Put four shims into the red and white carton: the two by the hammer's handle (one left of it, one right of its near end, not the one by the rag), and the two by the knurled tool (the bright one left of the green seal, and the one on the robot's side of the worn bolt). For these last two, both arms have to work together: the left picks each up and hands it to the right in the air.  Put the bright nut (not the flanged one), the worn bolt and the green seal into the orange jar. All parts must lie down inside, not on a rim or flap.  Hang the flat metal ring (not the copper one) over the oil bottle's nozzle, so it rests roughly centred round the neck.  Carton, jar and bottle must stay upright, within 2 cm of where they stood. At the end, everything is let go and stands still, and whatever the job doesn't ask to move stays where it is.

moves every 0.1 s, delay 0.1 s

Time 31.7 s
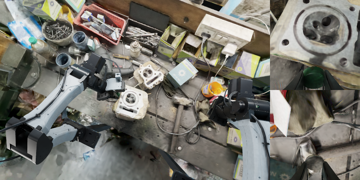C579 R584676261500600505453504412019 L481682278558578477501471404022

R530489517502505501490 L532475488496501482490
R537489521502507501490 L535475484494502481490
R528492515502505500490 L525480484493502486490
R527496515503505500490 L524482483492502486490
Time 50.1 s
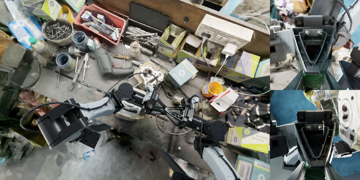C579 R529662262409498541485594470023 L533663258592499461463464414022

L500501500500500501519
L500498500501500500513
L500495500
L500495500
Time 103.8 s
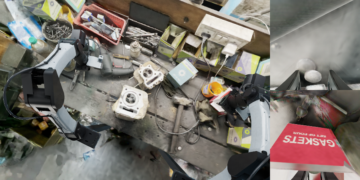C579 R609702272498600504433502426018 L435710323501600499491499400027

R500502499 L500506494498501501487
L500506495498501501490
L500506495498501501490
L500506495498501500490
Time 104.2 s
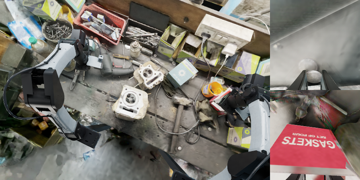C579 R609702272498600503433501426024 L435710323501600500491500400018

L500506495
R502482504501500499500 L503482500500501500490
R504464509503500499500 L505459506502501500490
R506449512506499498500 L517443502500500493490
R507442513509499498500 L529432502501500485490
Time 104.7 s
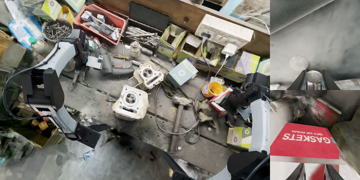C579 R609698271497600502433500426024 L435707321501600494491494401018

R503452507511496500510 L536441493500499481490
R500460506515492502510 L540453489499499480490
R496462502516490504505 L541464484498499481490
R493458498518489504500 L544468481497499482490
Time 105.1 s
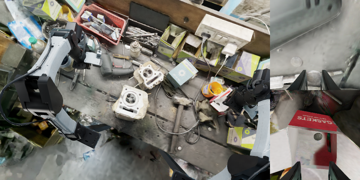C579 R609689273496600507436503423033 L442694317517598487491489401018

R491459495519488504500 L545468479497499482490
R487462493519487505500 L545469475496499482490
R490469495514490504500 L533476481497499487490
R488472495514490504500 L532477479496499486490
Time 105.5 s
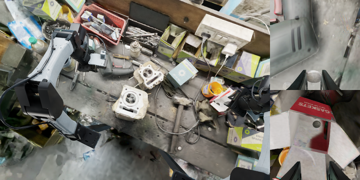C579 R606682272490598520443511418033 L454688311533593482489485402018

R486474495516490504500 L535477476495499485490
R483473491517489505500 L541473471494499483490
R487472494515491504500 L533476478496499487490
R486472494515491504500 L534476477496498486490
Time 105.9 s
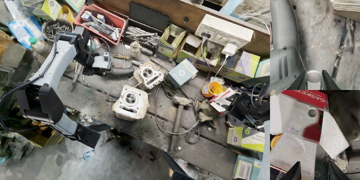C579 R601680270484594528450517415033 L463684305544587477487481403018

R484475494516490504500 L536476474495498485490
R481476491517489505500 L541474471494499483490
R486475494515491503500 L533477479496499487490
R485475494516491504500 L533478479496498486490
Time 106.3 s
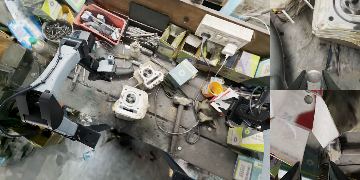C579 R596678268476590536456523413033 L472680297555578471485476404018

R483477494517490504500 L536478477495498485490
R479478491518489505500 L541476471494498483490
R484477494515491504500 L532477478495499486490
R483477494516490504500 L532477476494498486490
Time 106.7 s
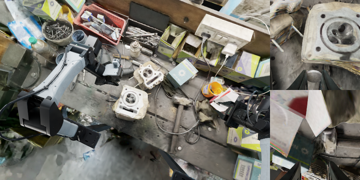C579 R591677266469585544461531413034 L482677291565569469483474405018

R483478494517490504500 L535477475494498484490
R479478491518489505500 L539476469492499483490
R484477494516491504500 L529477475491499487490
R484477495516491504500 L529477474490499487490
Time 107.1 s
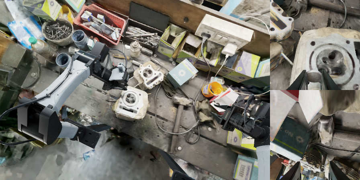C579 R585676264461578549467538414034 L492675285574559467479473406018

R482478496518490504500 L533478473491499485490
R479477494519489504500 L538477467489499484490
R484477495516491503500 L526478471488499489490
R483477495516490504500 L525479470485499491490
